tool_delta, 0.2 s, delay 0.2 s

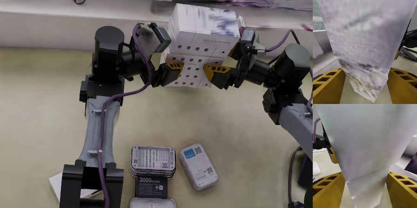R 253 694 505, -93 4 36, 36 2 93, 75. L 151 691 499, 89 10 45, 46 -3 -89, 73. Camera 847, 15 88 46, 99 -16 0

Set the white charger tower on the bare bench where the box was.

R459504511499499496460 L459493502500503504459
